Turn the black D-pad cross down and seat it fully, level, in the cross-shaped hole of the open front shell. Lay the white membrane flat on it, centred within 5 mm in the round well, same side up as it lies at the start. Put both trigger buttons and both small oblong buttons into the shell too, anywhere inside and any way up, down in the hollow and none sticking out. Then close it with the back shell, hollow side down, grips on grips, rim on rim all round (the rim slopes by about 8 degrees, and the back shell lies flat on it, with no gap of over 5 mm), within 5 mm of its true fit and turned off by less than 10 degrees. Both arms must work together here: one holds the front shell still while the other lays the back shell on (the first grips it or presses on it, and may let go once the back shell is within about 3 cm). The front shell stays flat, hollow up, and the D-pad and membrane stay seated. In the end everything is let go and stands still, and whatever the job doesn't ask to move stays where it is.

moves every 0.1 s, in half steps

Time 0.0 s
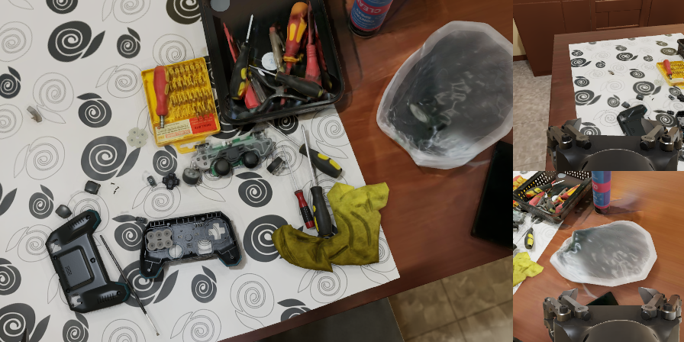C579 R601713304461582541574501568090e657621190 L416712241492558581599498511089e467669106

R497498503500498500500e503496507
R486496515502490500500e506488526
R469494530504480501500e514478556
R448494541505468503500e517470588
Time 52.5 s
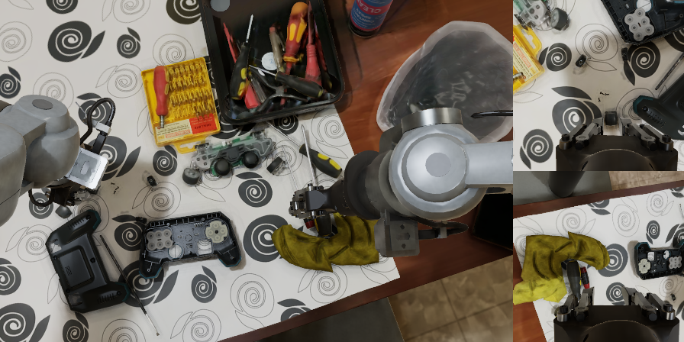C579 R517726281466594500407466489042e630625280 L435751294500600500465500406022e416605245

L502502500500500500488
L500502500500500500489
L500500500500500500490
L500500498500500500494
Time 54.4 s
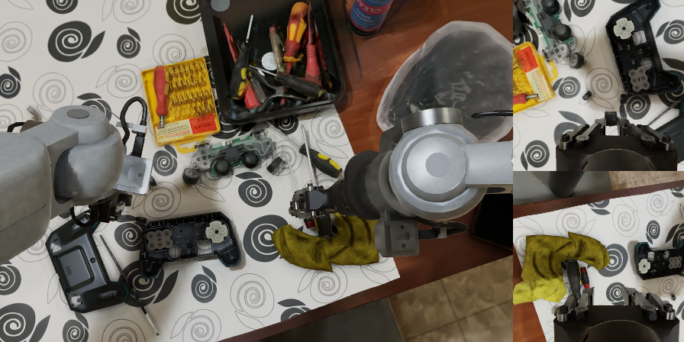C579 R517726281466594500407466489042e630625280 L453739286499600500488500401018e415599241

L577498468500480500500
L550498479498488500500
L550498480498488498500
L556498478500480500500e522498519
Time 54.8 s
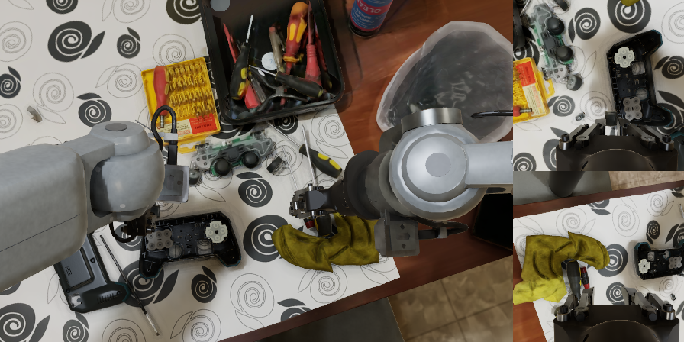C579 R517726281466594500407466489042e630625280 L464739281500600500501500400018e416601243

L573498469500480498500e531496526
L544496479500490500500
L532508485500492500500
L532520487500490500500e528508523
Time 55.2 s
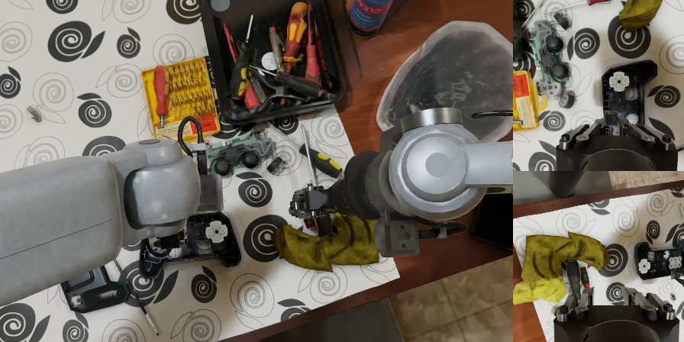C579 R517726281466594500407466489042e630625280 L471740278499600501510501401018e420602246

L537522484498492500500e537500527
L516512491
L505516497
L500520500e529490517
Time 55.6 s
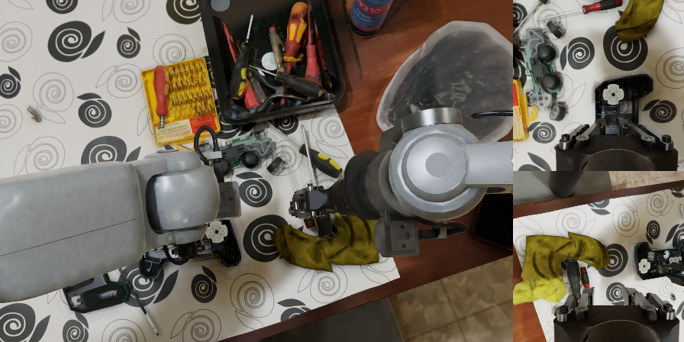C579 R517726281466594500407466489042e630625280 L477744276500600500514500401018e425603250

L498518500e539482519
L493512505
L493510505
L497510503
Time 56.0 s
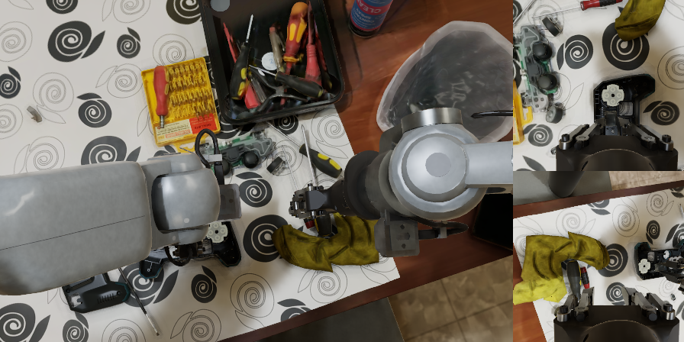C579 R517726281466594500407466489042e630625280 L477747276500600500514500401018e429602253

L500510502e524490512
L500512502e528488512
L495506505
L495502505500498500514
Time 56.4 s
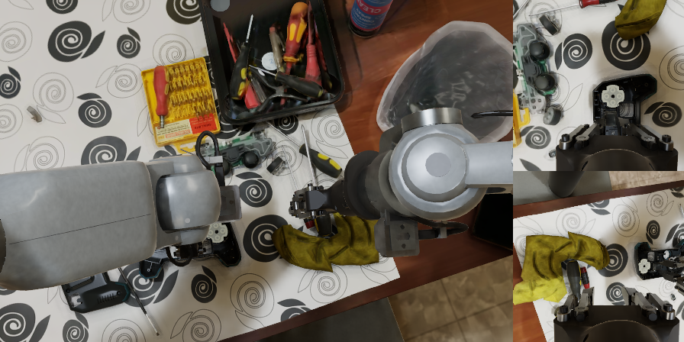C579 R517726281466594500407466489042e630625280 L477749276500600500514500401019e432601254

L499500504500498500508
L498500502500500500505
Le510494502
Le510494502
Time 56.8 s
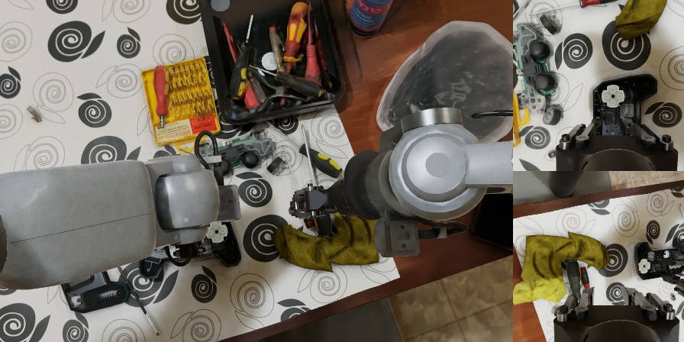C579 R517726281466594500407466489042e630625280 L477749275500600500514500401026e433601255

hold
hold
hold
L500484502
L502468500
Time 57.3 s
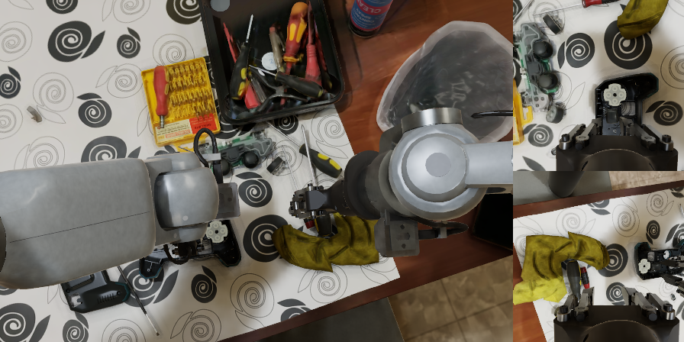C579 R517726281466594500407466489042e630625280 L476747276500600500514500401026e433599254

L497454503500508500500
L494448509500518500500
L485468519500530500500
L481490520500536500500
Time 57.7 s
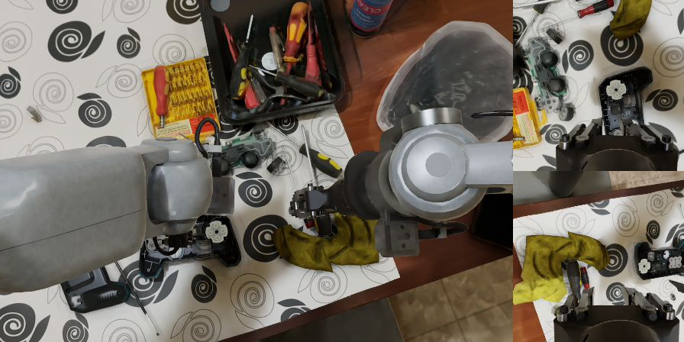C579 R517726281466594500407466489042e630625280 L475739279500600500498500400026e435591252

L475500521500536500500e491502496
L476500525500538500500e477512493
L482502525500536500500
L484502525500536500500
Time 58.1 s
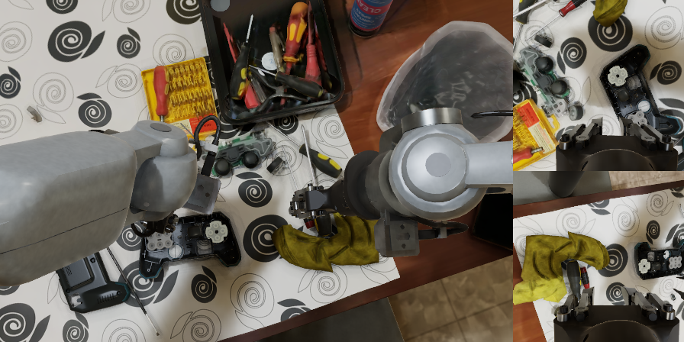C579 R517726281466594500407466489042e630625280 L470740284500600500470500405026e433592251

L478502524500538500500e475518492
L476500525500538500500e459526489
L485502523498534498500
L486502526500536500500
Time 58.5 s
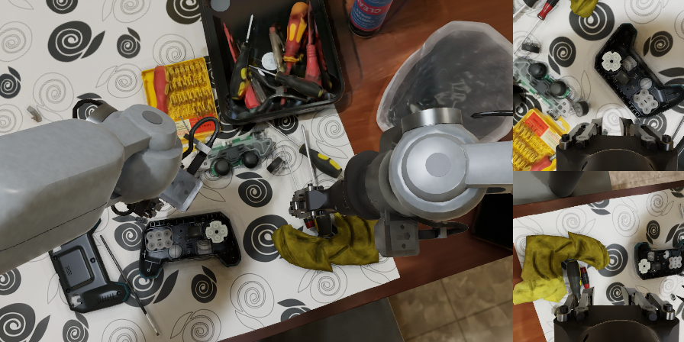C579 R517726281466594500407466489042e630625280 L467740288500600500448500415026e429594250

L478502524500538500500e479518493
L476502523500538500500e468524489
L483504521500536498500
L490506518500536500500
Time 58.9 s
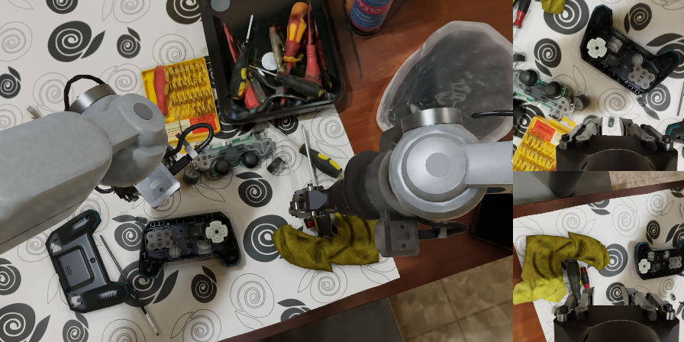C579 R517726281466594500407466489042e630625280 L462740293500600500424500435026e426597249

L489516512500522500500e482528498
L492522508500510500500e474540496
L500522502
L503516505500504500500
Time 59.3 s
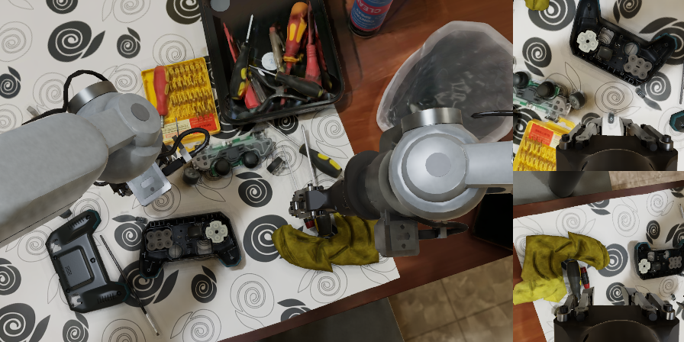C579 R517726281466594500407466489042e630625280 L460744295500600500419500441026e423602249

L499514504
L500512502498504500500e484526496
L498512500e479528493
L502512502500502498500
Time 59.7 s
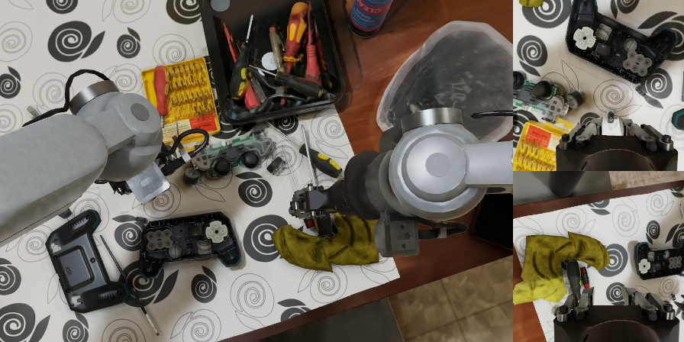C579 R517726281466594500407466489042e630625280 L460746295500600500418500443026e422606249

L502510502
L500506500
hold
Le491512496
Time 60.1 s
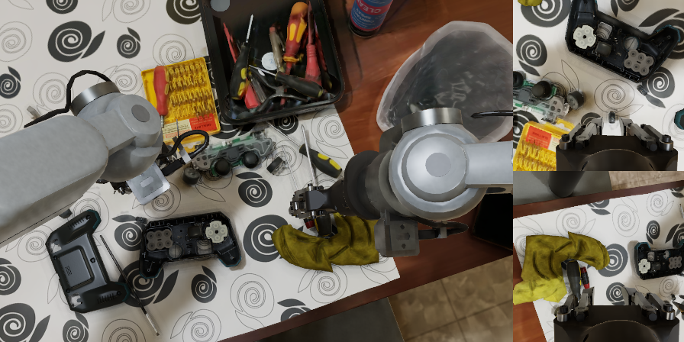C579 R517726281466594500407466489042e630625280 L460747296500600500417500444026e421607249

Le491512496
hold
hold
hold
L500506502500504500500
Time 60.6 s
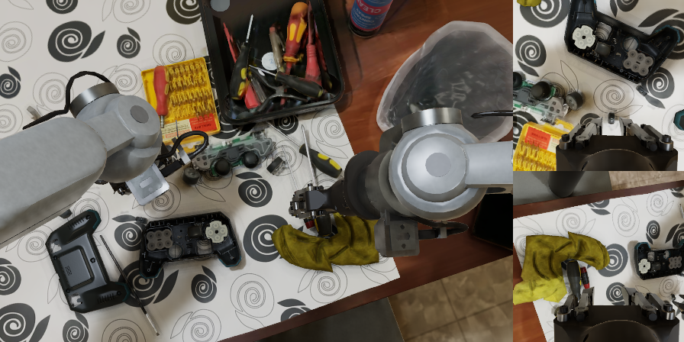C579 R517726281466594500407466489042e630625280 L460748296500600500417500444026e420608249

L497510503
L497512503500504500500
L498514502
L498514500e491524496
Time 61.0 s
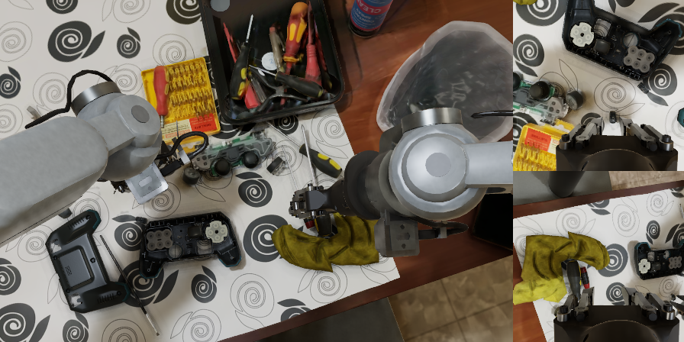C579 R517726281466594500407466489042e630625280 L460750296500600500416500446026e421610249

L498514498e487526495
L500510498
L500504500500500500494
L498504500500500500494
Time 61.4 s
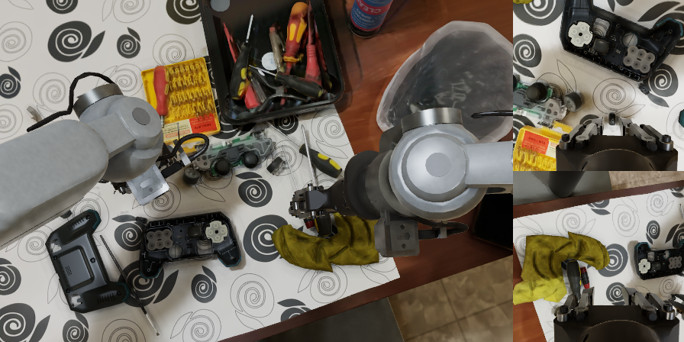C579 R517726281466594500407466489042e630625280 L460751296500600500416500446023e419613249

L498504500500500500488
L498502500500500500488
L500502498500500500490
L500502500500500500492
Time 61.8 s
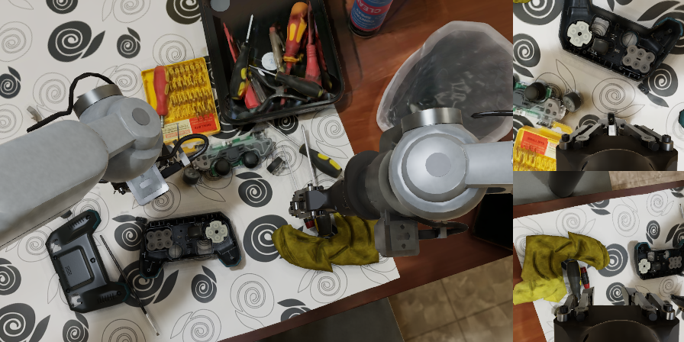C579 R517726281466594500407466489042e630625280 L460751296500600500416500446009e419613249

L500500500500500500494
L500500500500500500495
L500500500500500500495
L500500500500500500495
L500500500500500500504
hold
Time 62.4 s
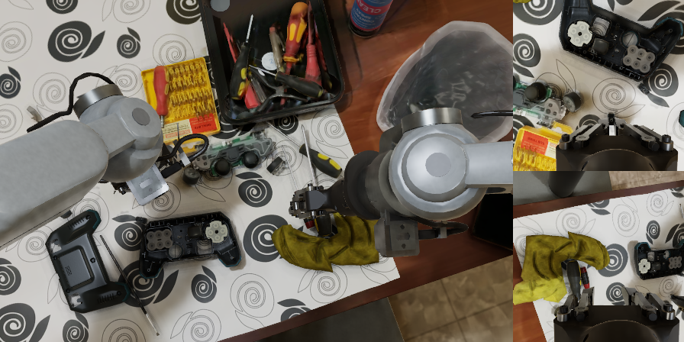C579 R517726281466594500407466489042e630625280 L460751296500600500416500446009e419613248

hold
hold
L500482500
L500466500
L507442495500492500500
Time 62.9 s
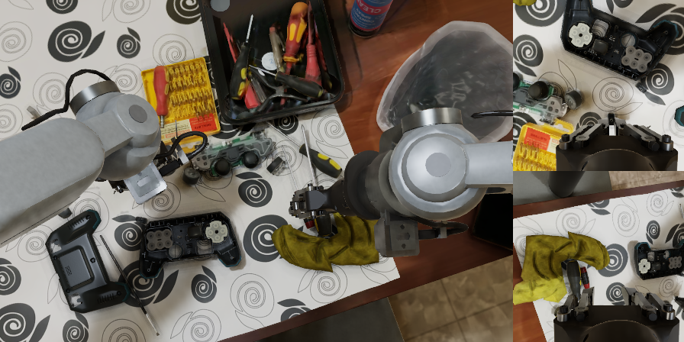C579 R517726281466594500407466489042e630625280 L459747296500600500416500445009e418611247

L515428489500486500500
L527450479500476500500e480488479
L535482471500466498500e482512488
L542502460498462498500
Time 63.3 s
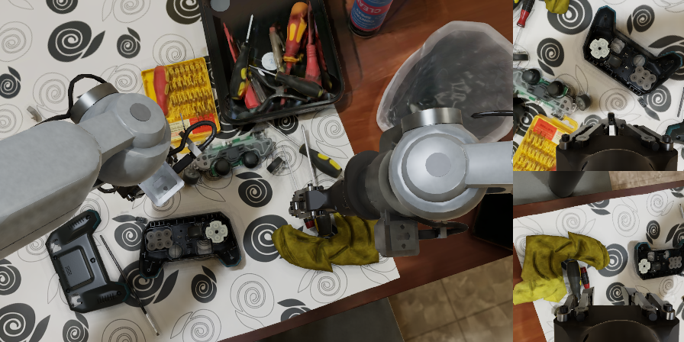C579 R517726281466594500407466489042e630625280 L464739292500600500430500429009e415608244

L539500462498462500500
L541498464500464500500
L541498462500464500500
L541500462498464498500e491530496
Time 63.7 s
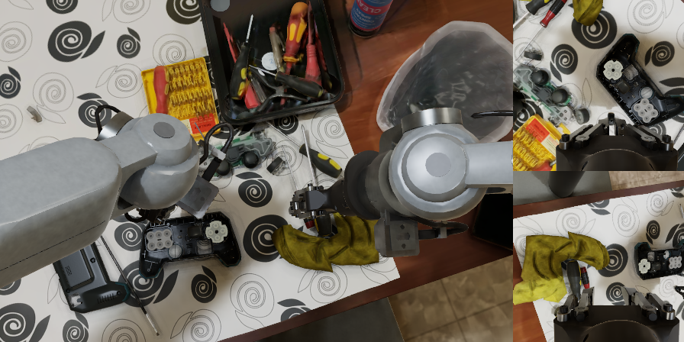C579 R517726281466594500407466489042e630625280 L471739285499600501453500412009e415611245

L541500464498462498500e491532496
L539500462498462498500
L541498464500464498500
L539500464500462500500
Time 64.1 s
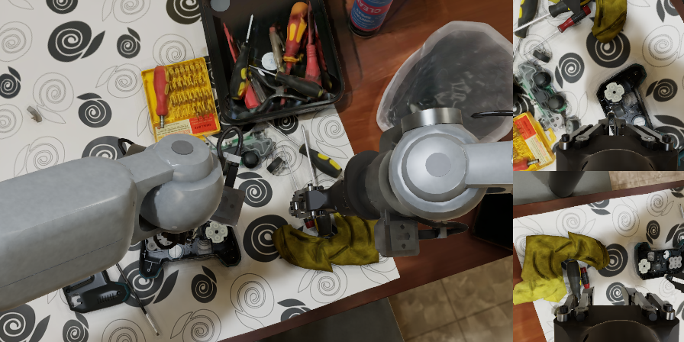C579 R517726281466594500407466489042e630625280 L479739278501600500480500402009e415615245

L541500462498462500500
L521496470501462506500e602388548
L515500469501460506500e585422532
L514514474501472504500
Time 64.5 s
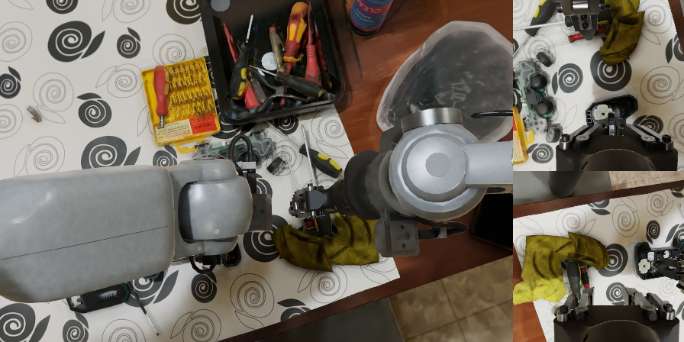C579 R517726281466594500407466489042e630625280 L487739273501600500508500400009e431599253

L511526480500482502500
L506522483498490502500e529500515
L502520492e534492514
L495518503
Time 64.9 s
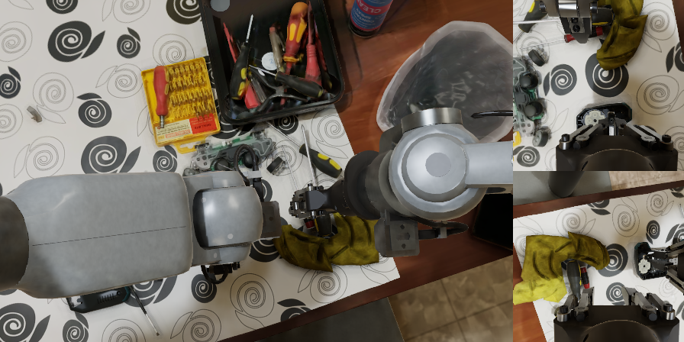C579 R517726281466594500407466489042e630625280 L488744270500600500514500401009e436600256

L494520501
L498518500
L498514500e523496509
L498512502e523492507
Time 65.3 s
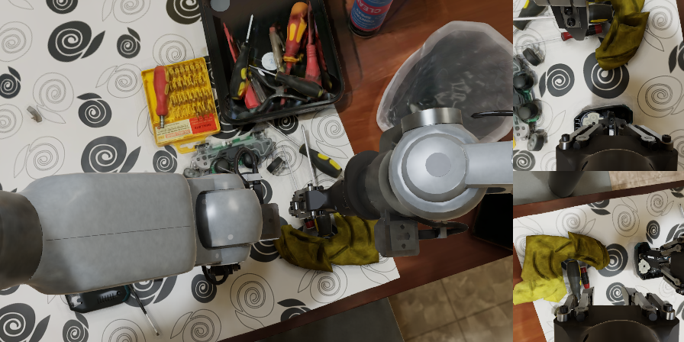C579 R517726281466594500407466489042e630625280 L489747270500600499514499401009e438601257

L493510503
L495510503
L498508500
L498506500500498500514
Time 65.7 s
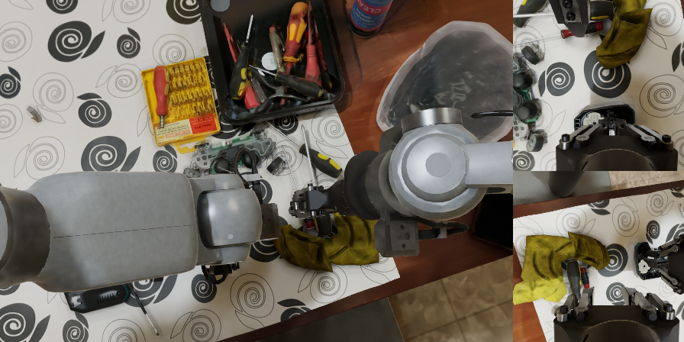C579 R517726281466594500407466489042e630625280 L488748270500600500514500401010e440602258

L498504500500500500508
L498502500500500500505
hold
hold
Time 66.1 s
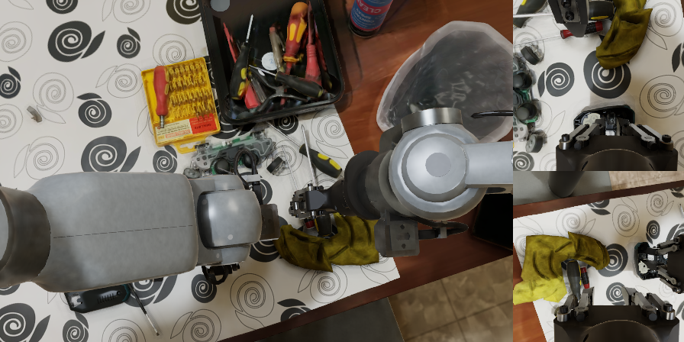C579 R517726281466594500407466489042e630625280 L488749270500600500514500401017e439601258

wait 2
L498488502
L498474502
L481452502500506500514
L466440507500514500514
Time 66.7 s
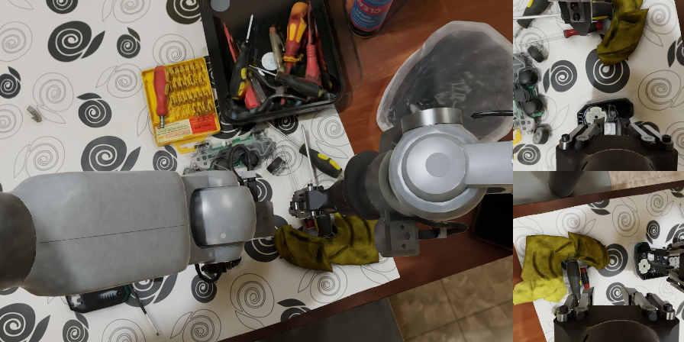C579 R517726281466594500407466489042e630625280 L486742271500600500511500401025e438596256

L444462514500520500511
L431488513500524500500
L430500511500522502500
L429500515502522502500e460496477
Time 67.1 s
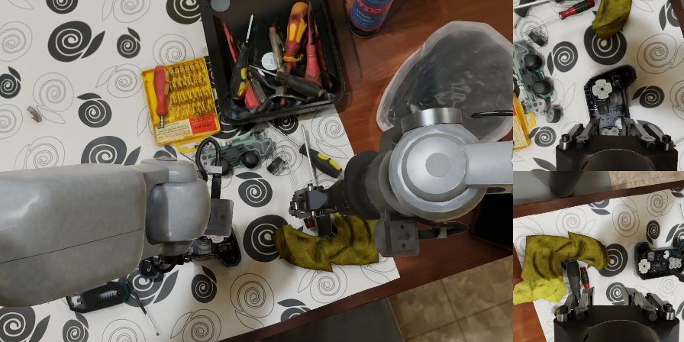C579 R517726281466594500407466489042e630625280 L473739273500600500493500400031e435589251

L427500516500524500500e448504474
L434502512498520500500
L435500516500522502500
L430498519502524500500e457504472
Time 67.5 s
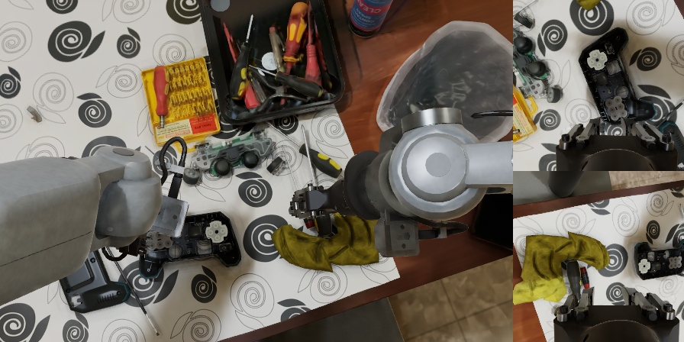C579 R517726281466594500407466489042e630625280 L460740276500600500475500403031e429588247

L429500517502520500500e446510467
L435502514500520500500
L433502514500524500500
L431500517500522502500e470504477
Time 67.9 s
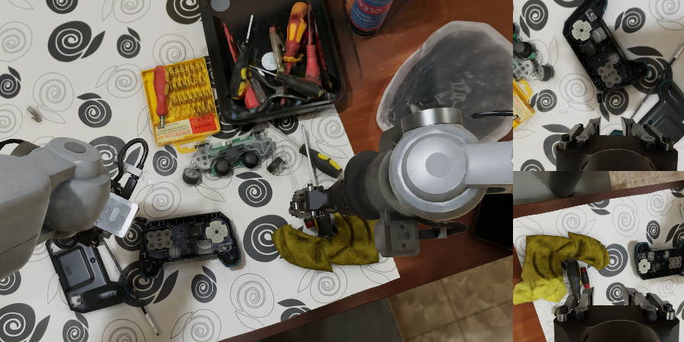C579 R517726281466594500407466489042e630625280 L446740279500600500459500409031e421589242

L429500517500522502500e466508476
L439500517500520500500
L442500513500516500500
L456498513502512500500
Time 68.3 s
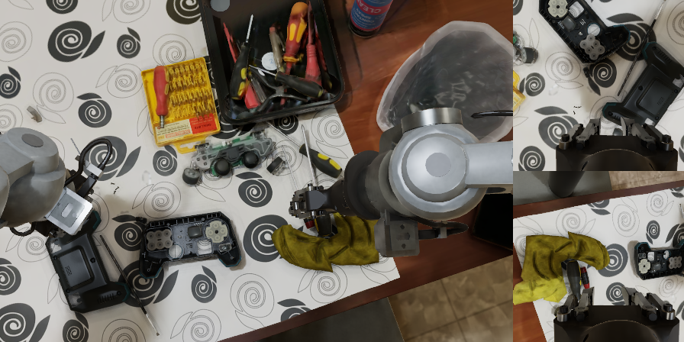C579 R517726281466594500407466489042e630625280 L434740282500600499447500415031e417590239

L465504510502510500500
L474510506500510500500
L476512505500508500500
L481510504
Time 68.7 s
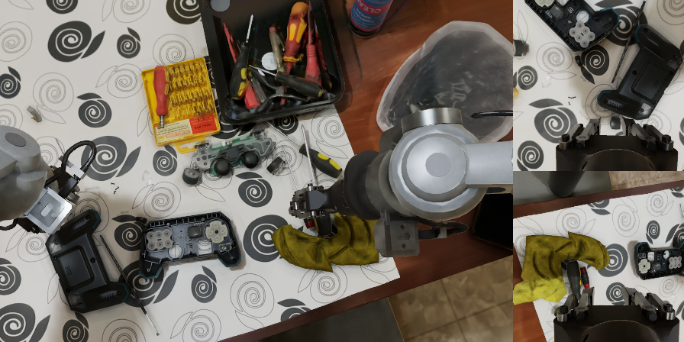C579 R517726281466594500407466489042e630625280 L430741283500600500441500419031e416591239

L483508504500504500500
L487506503
L489504502500504502500
L489506502
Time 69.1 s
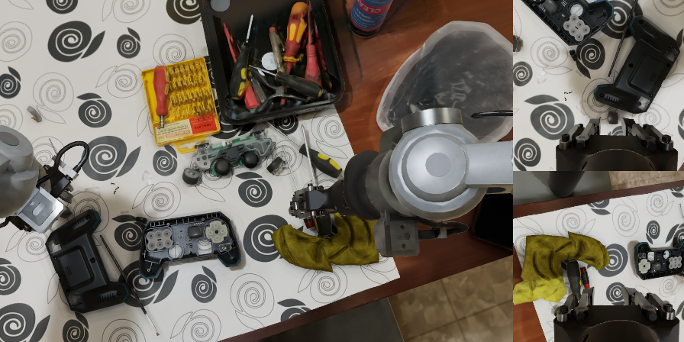C579 R517726281466594500407466489042e630625280 L427743283500600500439500421031e415592239

L491506502500504500500e491508496
L491506502e489508493
L495502503
hold
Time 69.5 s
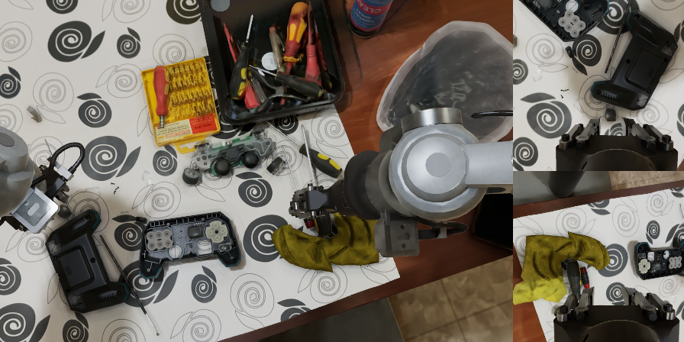C579 R517726281466594500407466489042e630625280 L425744284500600499438500421031e414593238

hold
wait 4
L500510500500506500500
L498520500500510500500
L498516500500506500500
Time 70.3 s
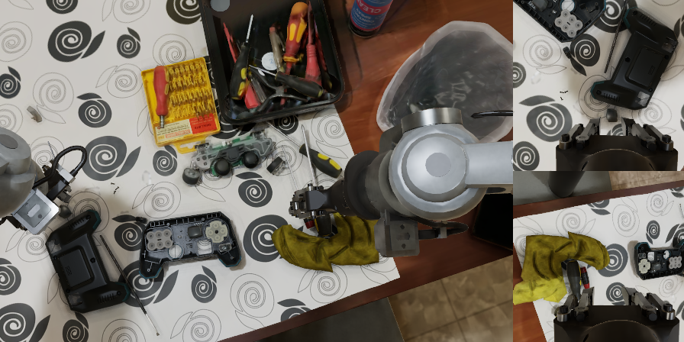C579 R517726281466594500407466489042e630625280 L425745284500600500435500424031e414594239

L498514500
L498514500
L500516498
L498510500
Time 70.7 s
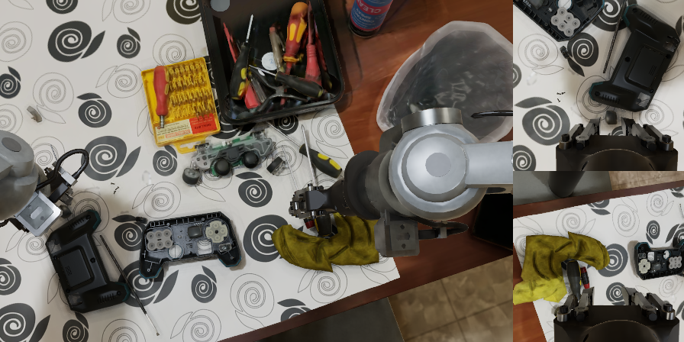C579 R517726281466594500407466489042e630625280 L425748284500600500435500424031e414597240

L498508502
L498510502
L500512500
L500512500
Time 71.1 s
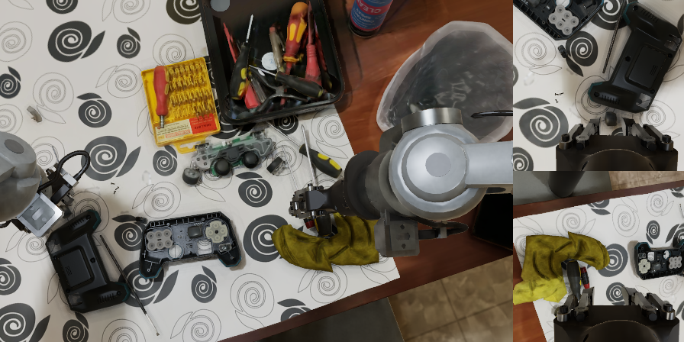C579 R517726281466594500407466489042e630625280 L425750284500600500435500424031e414598241

L500508502
L500504502500502500494
L500502502500502500494
L500502500502500500488
